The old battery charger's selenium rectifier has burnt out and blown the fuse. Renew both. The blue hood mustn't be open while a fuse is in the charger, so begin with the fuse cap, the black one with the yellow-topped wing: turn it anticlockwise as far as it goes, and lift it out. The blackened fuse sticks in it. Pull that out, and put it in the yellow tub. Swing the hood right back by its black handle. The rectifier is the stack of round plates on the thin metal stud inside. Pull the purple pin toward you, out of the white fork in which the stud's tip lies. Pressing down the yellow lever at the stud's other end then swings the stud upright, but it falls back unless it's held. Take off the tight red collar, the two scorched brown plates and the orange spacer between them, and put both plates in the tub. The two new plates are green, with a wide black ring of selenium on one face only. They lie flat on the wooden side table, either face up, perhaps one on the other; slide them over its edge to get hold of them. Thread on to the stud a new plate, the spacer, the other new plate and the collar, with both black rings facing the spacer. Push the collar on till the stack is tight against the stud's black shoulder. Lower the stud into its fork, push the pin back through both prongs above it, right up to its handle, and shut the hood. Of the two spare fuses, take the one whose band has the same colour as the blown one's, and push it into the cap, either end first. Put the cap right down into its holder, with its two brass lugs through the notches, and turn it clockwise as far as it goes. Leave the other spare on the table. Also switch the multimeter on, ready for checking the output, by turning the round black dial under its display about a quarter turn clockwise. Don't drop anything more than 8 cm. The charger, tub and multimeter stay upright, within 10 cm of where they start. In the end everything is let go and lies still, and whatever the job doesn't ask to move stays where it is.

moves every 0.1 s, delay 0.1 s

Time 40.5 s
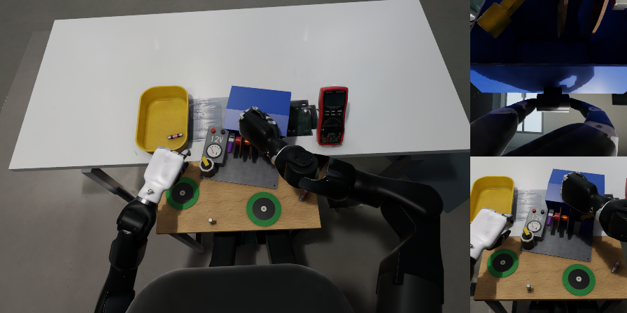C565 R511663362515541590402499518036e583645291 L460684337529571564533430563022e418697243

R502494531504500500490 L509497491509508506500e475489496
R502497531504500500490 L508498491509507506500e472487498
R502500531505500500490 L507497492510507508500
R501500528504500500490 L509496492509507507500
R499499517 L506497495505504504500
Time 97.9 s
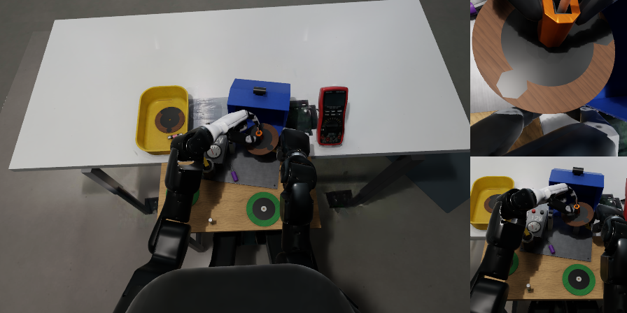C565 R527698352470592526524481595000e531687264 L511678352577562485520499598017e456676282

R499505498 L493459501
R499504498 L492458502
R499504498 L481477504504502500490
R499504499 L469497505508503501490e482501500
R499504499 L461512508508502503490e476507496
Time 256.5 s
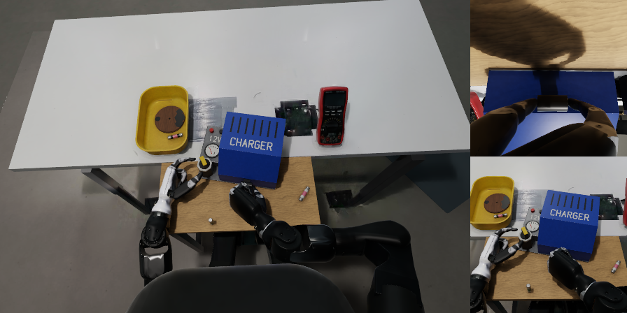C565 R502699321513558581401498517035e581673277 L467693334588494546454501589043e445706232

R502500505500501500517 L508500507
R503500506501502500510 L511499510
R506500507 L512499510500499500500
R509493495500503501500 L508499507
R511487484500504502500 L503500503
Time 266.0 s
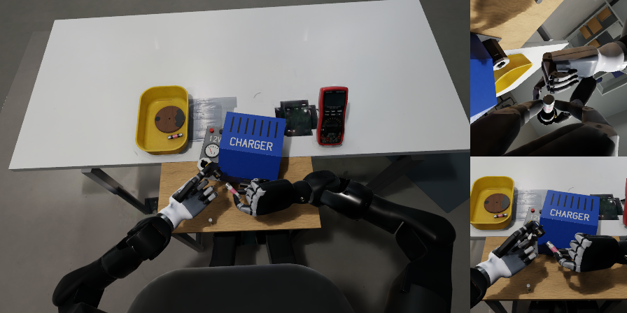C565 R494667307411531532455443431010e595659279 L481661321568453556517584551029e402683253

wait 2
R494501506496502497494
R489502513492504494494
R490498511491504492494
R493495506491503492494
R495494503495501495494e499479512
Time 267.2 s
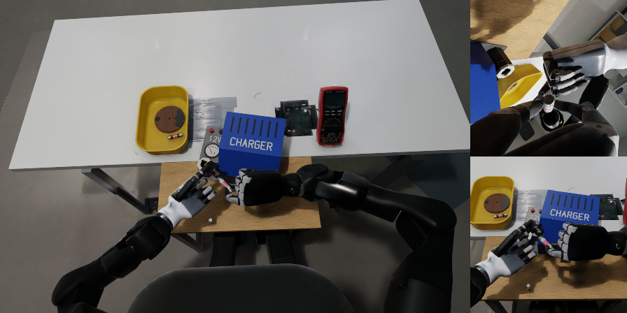C565 R490666310416546530446439442010e592651284 L481660321568452556517584551029e402683253

R499493502e500488505 L501502499
R499492502e500487506 L501501499
R498495504506499504494
R497498505511499508494
R496502508512499510494
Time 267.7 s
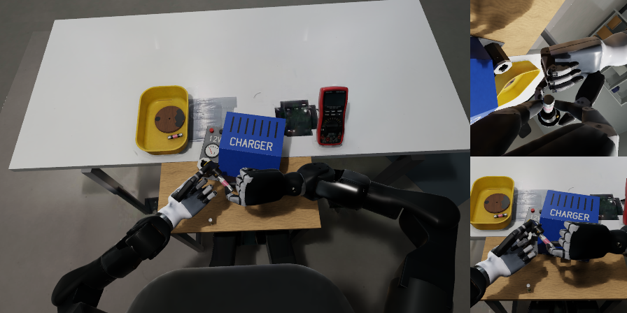C565 R490664311415542532448440439010e592648285 L481660321568452556517584551029e402683253

R495504507510498510494
R496503506505500506494
R495502506
R495501506
R495500507
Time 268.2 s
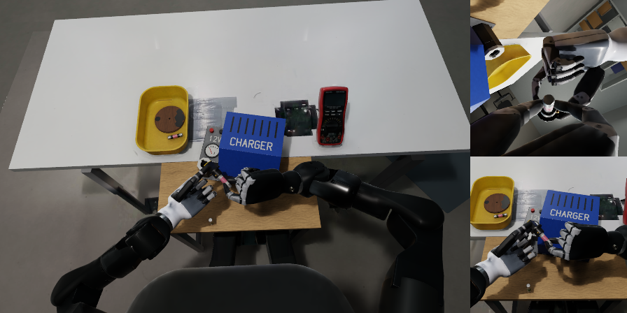C565 R489664313410529534456443431010e588653286 L480661321568453556516585551029e402682253

R494498507
R495498506 L502499498
R497499504e497505500 L503499498
R498499503e498505499 L504500497
R498499503 L504500497
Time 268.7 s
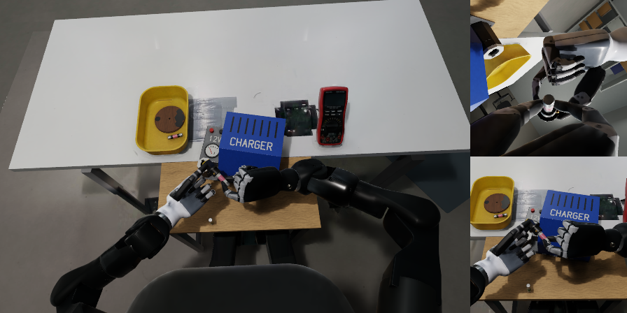C565 R488664314410529533456443431010e587654286 L479660322567453557515585551029e402682253

R498500503 L504500497
R498500503 L504500497
R498500503 L504500497
R498500503 L503500497
R498500503 L504500497
R498500503 L504500497
R498500503 L504500497
R498500503 L503501497
R498500503 L503501497
R498500503500501500522 L504500497
R498500503500501500522 L504500497
R498500503500501500514 L504500497
R500500501500500500505 L494500506
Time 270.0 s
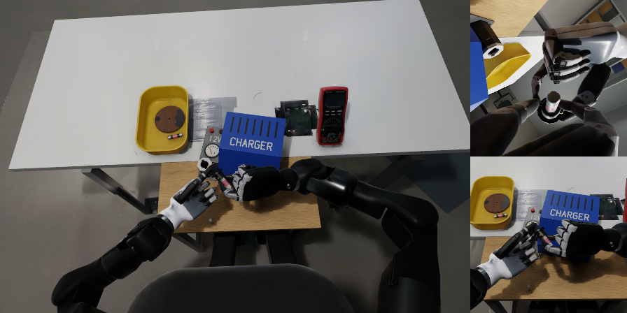C565 R487664315410529534456443431021e586654286 L482661320570453554518584551029e402683253

L494500506
L495500504
L496500503
R512505492501500499500 L497500503
R524511484502501499500 L498500502
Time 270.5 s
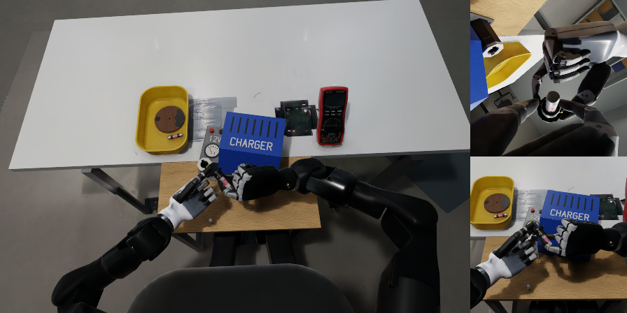C565 R487664314410528534456443431022e587654286 L482661320569453555517584551029e402683253

R521511487
R526512501504505497500
R532509510509507495500
R533507511509507495500 Le495494503
R536508516509509495500 Le494493503
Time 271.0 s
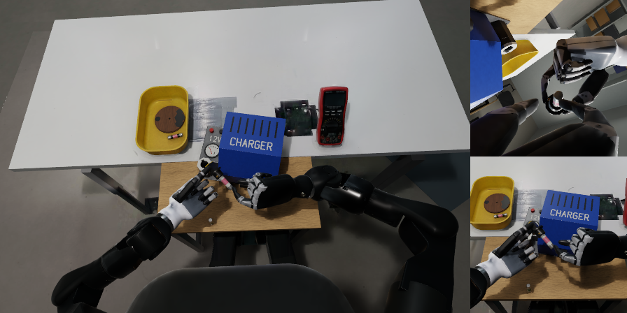C565 R497666313413527540451451428022e595654281 L481661321568453556517585550029e402682253

R536506516510509495500e521497484
R533506515508508495500
R533507516507509495500 L499503503505498503490
R534508518509509494500 L496506507510496506490
R532506517509508494500 L495509508509496507490
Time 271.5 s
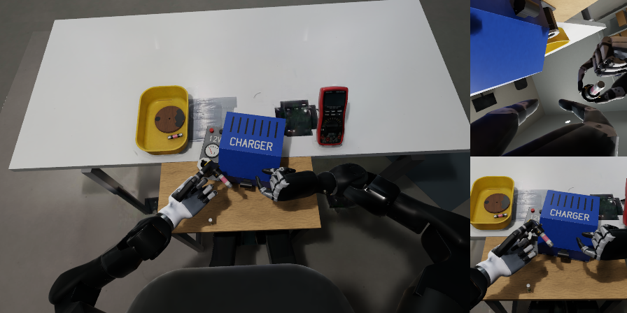C565 R512668320421526556439467428022e604651275 L480660322568451554513582556029e401681253

R532507518508507493500 L496512507508497507490
R532508519509507492500 L496510507509496508490
R532507519509507493500 L496510508508496508490
R531506519508505492500e507500493 L496509507508497508490
R532508520508504491500e505500495 L495508507508497509490
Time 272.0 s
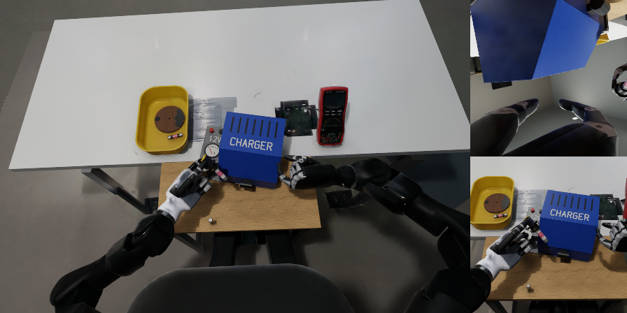C565 R526671330432524569427486433022e609648272 L478663326571452551498571570029e401682252

R531509521507505491500 L495509506508497509490
R532510519507504490500 L496508507509497510490
R532507519507504489500 L496508508509497510490
R529505518506504489500 L496507507507498509490
R528506517506504489500 L496506507508498510490
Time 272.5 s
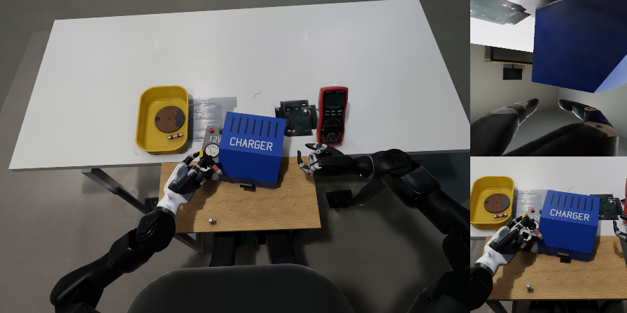C565 R541675340442526577421507439022e610646271 L475666330576456548484558580029e401682252

R530508517505504487500 L495505507510497512490
R526507515504504489500 L495505507508498510490
R526506516503506488500 L495505507508498510490
R528509517503508486500 L494504508510497513490
R523507513502506490500 L496503506507498510490
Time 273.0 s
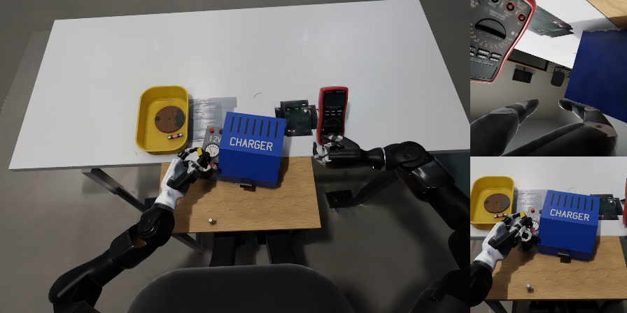C565 R554679348454530584420527447022e611642272 L473669333582464545470541586029e401681253

R523507514501507489500 L496504506507499510490
R526512517500509486500 L496505506510498513490
R520507513500507490500 L496504505507498510490
R513511516500507491500 L498506504507499510490
R512519522500508488500 L497507504509499514490
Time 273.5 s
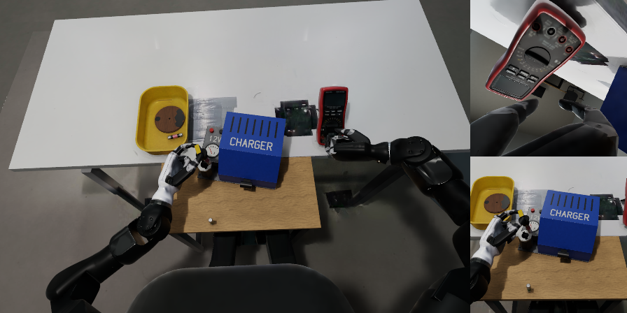C565 R565684356472536589420543458022e611639274 L472671336586474544461523589029e400680254

R507515516500506491500 L497507503506499510490
R497511512500502497500 L499510501506500510490
R497512512499501498500 L501516499508500514490
R498510508 L501520499504500511490
R495504502 L501519500500501505490
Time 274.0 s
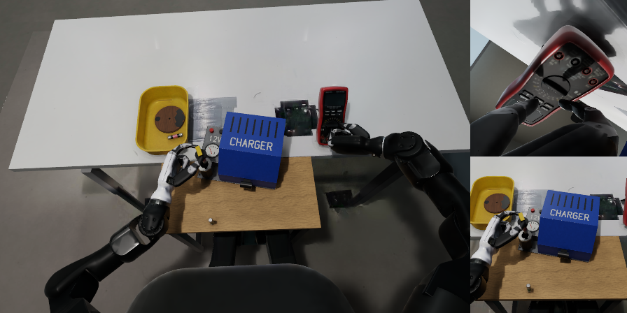C565 R569690364484538591421551465022e606641277 L471676337589487543457503590029e400679255

R497501499 L502513500
R499502498 L502512499e505508495
R500502498 L503511498e506509494
R500502498 L501512498
R500501498 L500508498
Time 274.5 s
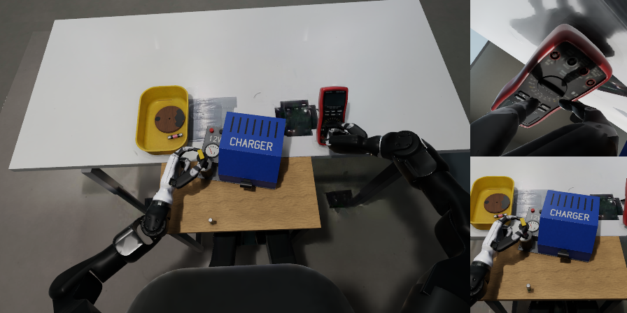C565 R568691364484538591421551465022e605641278 L471683338590490542458501591029e401681254

L501506498
L502508498
L502509498
L501508498
L501504498
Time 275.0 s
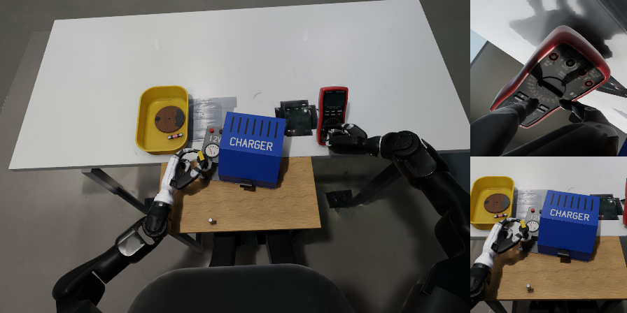C565 R568691364484539591422551464023e605641278 L471685338590490543457501590029e402683253

L502502498e502504496
L502502497e502504496
L501502498
L501502498
hold
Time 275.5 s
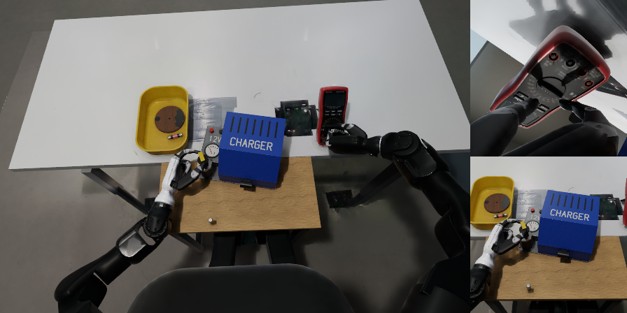C565 R568691364484539591422551464023e605641279 L471686338590490542458501591029e403684252

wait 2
R499508504 L500503499500499502490
R499514507 L499505499499498503490
R498513505 L499504500499499503490
R496507503 L500504499499499502490
R498502504 L500505499499498503490
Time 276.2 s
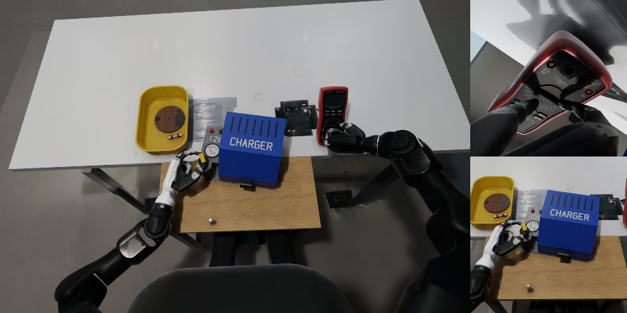C565 R568694366483538591422551464023e602643280 L471688337590493543457501590029e403684252

R500500506 L499505500
R500501507 L499506499
R500502505 L499507499
R500502502 L499509500
R500502501 L499510500
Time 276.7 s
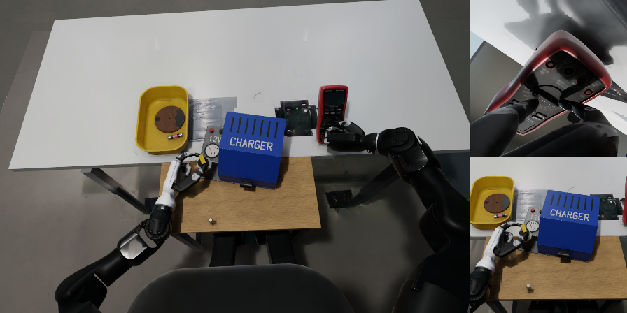C565 R567694367482539591422551463023e600644282 L471689337589495544455500590029e403684251

R500502501 L500512500
R500502501 L500511499e506508494
L500513499e506508493
L500512499
L499510500
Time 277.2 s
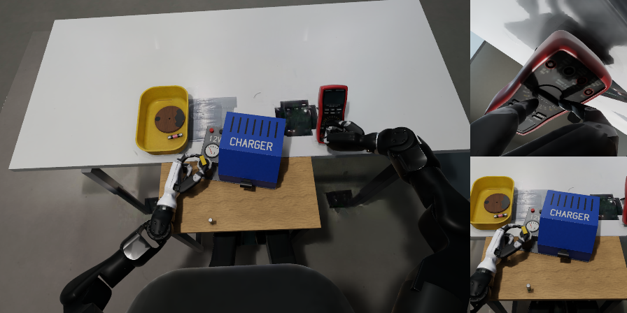C565 R567694368482538591422551463023e600644282 L471692337589495545455500589029e405686250

L499505500
L500505500
L500505500
L500505500
L500505499
L499504499
L499504500
L500504500
L500504499
L499504500
L500504500
L500503500
L500503500
L500503500
L500503499
L500503500
L500503500
L500503499
L500503500
L499503500
R499501501 L499502501499504503490
R498502502501499500500 L498502502498508505490
R499501502501505506500 L499501501497510507490
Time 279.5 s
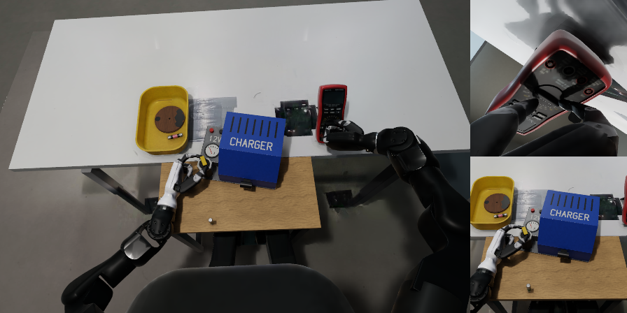C565 R567694368483538591422551464023e599644282 L471693337591495542458499591029e405686251

R500501500500510512500 L499501501496510508490
R503503498499513515500 L500501500496510512490
R503503496499513515500 L500501500496511516490
R502504496499513515500 L499501500496511518490
R502504496499513515500 L498501500496511518490
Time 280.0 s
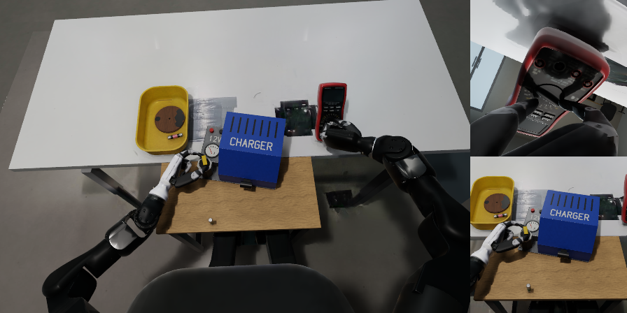C565 R567693370493534594408534481023e601649279 L471692338596514526474499597029e398677256

R501504496500513515500 L499501500497511518490
R499504496500513516500 L499501500498511518490
R498504497499513516500 L498501501499511518490
R498503497499513516500 L498502501500511518490
R498502497500513516500 L498501501501512518490
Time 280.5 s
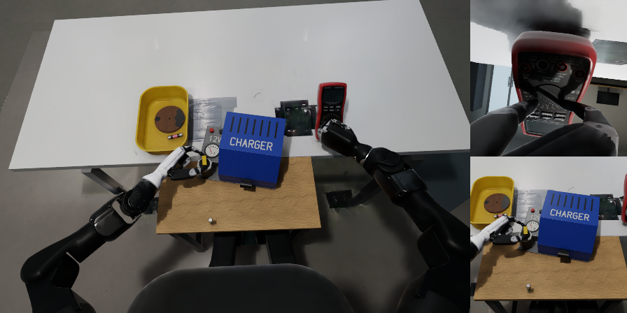C565 R567693370508534594400507505023e603656273 L471692338591541508492499600029e394664264

R498502497500513516500 L498501501501512518490
R498503497500513516500 L499501501502513517490
R498502498500512516500e492524488 L500500501503513517490
R498502498500512516500e490526488 L500500501504513516490
R498503497500513516500 L500500501505513516490
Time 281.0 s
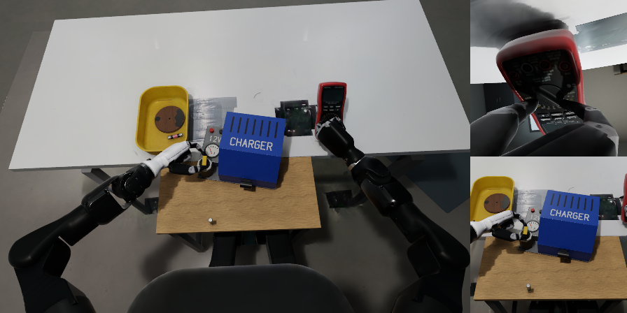C565 R567693371520538590406481529023e601665269 L470692338577564492513497599029e394653272

R497502497501513516500 L500500501505514515490e506475517
R498502498501513516500 L500500501506514515490e507475516
R498501499501513516500 L500500501507515515490
R499500499500514517500e478524492 L500500501507515514490
R499500500500514517500e474526492 L500500501508516513490
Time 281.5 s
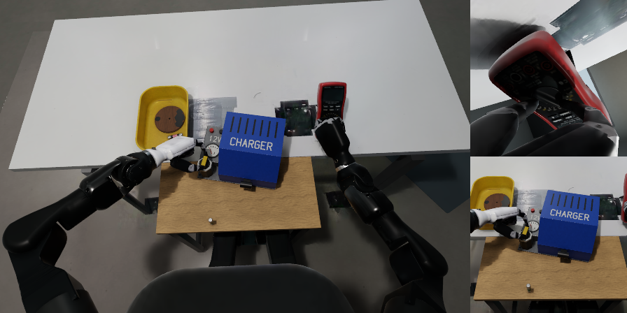C565 R567693371531543585423458549023e594675266 L470692338557580483535495594029e396643278

R498502499501513517500 L500500501509516513490
R497502499501513516500 L500500501509516513490
R498501499501514516500 L500500501509516512490
R498500499500508511500e475516495 L501500501509517511490
R498500499500502504500e481513494 L501500501510517511490
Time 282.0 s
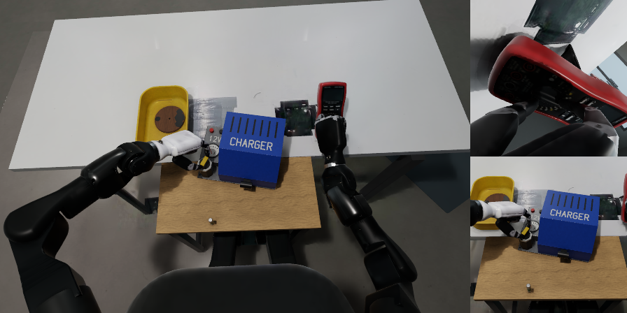C565 R568693371537551577449442563023e583683264 L470692338537591483558492581029e400637283

R499501499 L501500501511517510490
L501500501511518510490
L501500501511518509490
Re492506496 L501500501511517508490
Re490507496 L501501500503508502490
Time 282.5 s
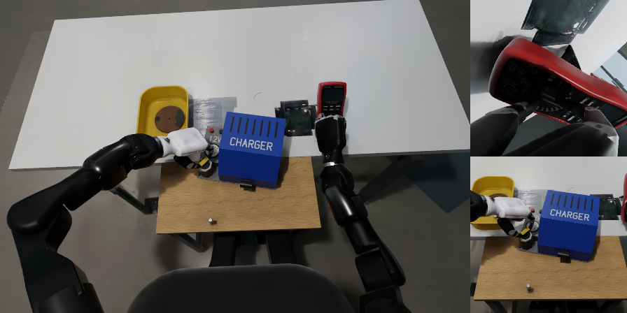C565 R567693371537553577451441564023e578686263 L470691339519598491579490561029e403634285

L501501500495500497490
L501501500495499497490
hold
L502500499
L502500498
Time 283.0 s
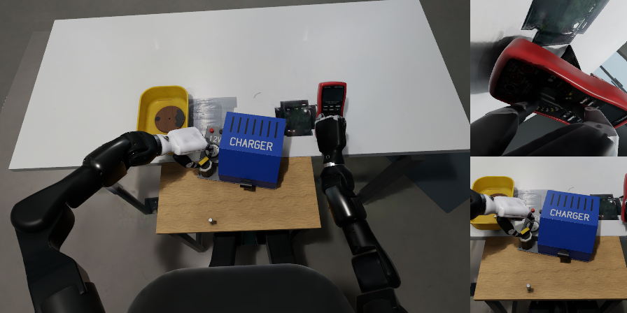C565 R567693371537552577452440564023e577687262 L470692339521597487579490560029e404634286

L502500498
L502500499
L502500499
L502500499
L502500499
L502500499
L502500498
L502500498
L502500499
R501497495500497497500 L502500499501502501521
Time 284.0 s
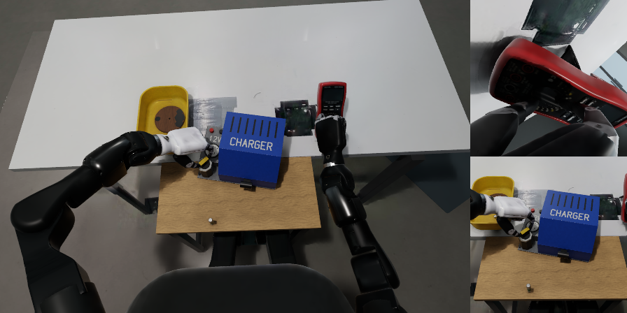C565 R567693371537552577452440564023e577688262 L470692339521597487579490560029e404634286

R501493491500495494500 L502500499501502501521
R509486483500493492500 L502500498500502501512
R518478478501493491500 L506494495500504499505
R531481479501494491500 L504484499501502499500
R538489482501494491500 L499476502501499499500
